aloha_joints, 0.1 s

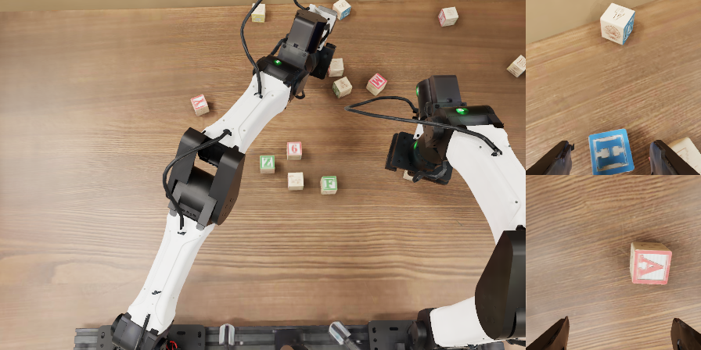R joints 1 96 66 -55 0 19, 315 -243 84, 9 0 -100, -31 -95 -3, 63. L joints -29 153 130 -17 -3 -2, 605 -82 63, 69 -34 -64, -44 -90 0, 46. Camera 41 26 898, 31 1 -95, -2 -100 -2
[-0.515, 2.663, 2.268, -0.303, -0.054, -0.033, 0.50, 0.026, 1.680, 1.154, -0.952, 0.007, 0.332, 0.69]

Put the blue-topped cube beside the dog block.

[-0.513, 2.747, 2.294, -0.257, -0.056, -0.039, 0.50, -0.070, 1.716, 1.176, -0.927, 0.010, 0.271, 0.71]
